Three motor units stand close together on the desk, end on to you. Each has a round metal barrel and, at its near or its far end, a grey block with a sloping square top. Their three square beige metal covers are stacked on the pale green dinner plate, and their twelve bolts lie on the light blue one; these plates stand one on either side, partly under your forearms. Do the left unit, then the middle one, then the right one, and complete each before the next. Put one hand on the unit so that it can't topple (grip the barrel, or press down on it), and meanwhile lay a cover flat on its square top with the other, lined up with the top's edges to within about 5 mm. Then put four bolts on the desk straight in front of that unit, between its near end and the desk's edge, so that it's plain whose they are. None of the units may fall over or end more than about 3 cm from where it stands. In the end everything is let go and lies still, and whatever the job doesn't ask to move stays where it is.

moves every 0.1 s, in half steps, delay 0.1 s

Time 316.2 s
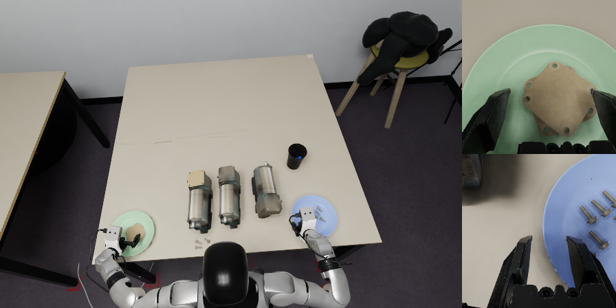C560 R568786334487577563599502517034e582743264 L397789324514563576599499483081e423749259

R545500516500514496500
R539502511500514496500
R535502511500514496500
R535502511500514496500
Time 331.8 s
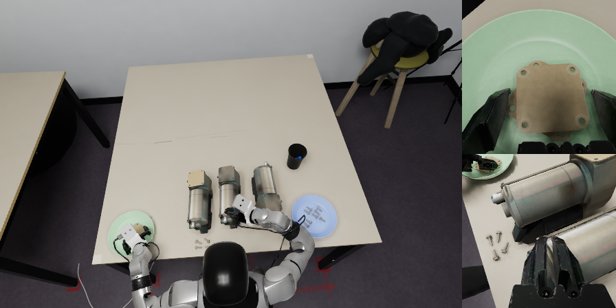C560 R495756335422552534541501591004e564748303 L399794324452563561578499562081e433765253

R518500523 L500508500
R515498519 L500506500
R511494517
R507494513
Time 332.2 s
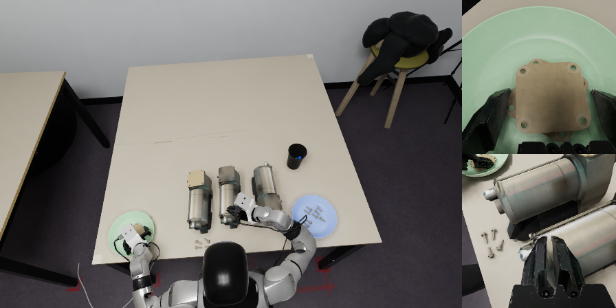C560 R497757336423553534541501591004e564748302 L399794324452563561578499562081e433765253

R507494513
R507494511
R507494511
R505494508
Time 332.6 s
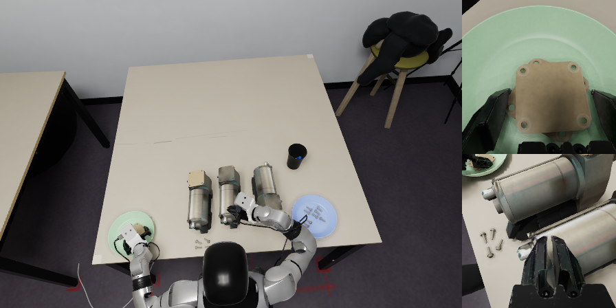C560 R497757337423554535542501591004e565748302 L399795324452563561578499562081e433765253

R504494506
R502496504
hold
hold
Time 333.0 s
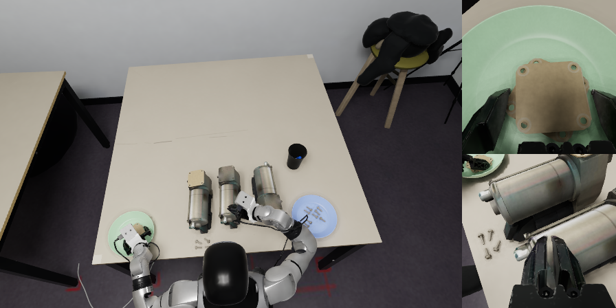C560 R498757338423553536543501590004e565748302 L399795324452563561578499562081e433765253

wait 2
R500514504
R497530508
R500536506
R500532500
R502526496
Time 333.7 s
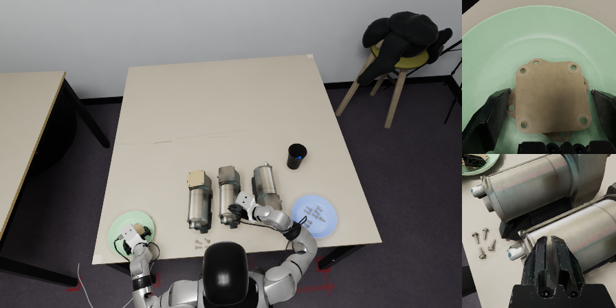C560 R498760339423553537543500590004e565749301 L399795324452563561578499562081e433765253

R504522494
R505520492
R503520490
R501514492 L500500500500500500460
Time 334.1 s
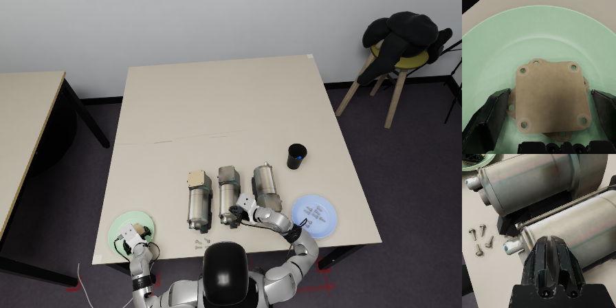C560 R499763339423552537544500590004e566751299 L399795324452563561578499562081e433765253

R501514492 L500500500500500500460
R501514492 L500500500500500500460
R501514492494498496500 L500500500500500500460
R501514492494498498500 L500500500498500500460
